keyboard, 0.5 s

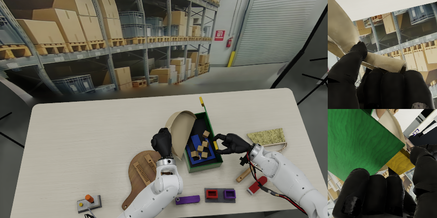R 219 1112 425, -97 13 -21, 21 0 -98, 37, tips 8 -111 206, 13 -161 199, -3 -123 128, 10 -123 116, 29 -121 107. L -22 1098 472, 14 73 67, -42 -57 70, 18, tips 4 131 217, -2 156 201, -14 122 126, 0 125 114, 14 123 106. Camera 1369, -1 87 49, 100 1 0

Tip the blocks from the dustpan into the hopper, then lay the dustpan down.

R> x37 L> a46 f36 w15 i9 e8 l15 x18
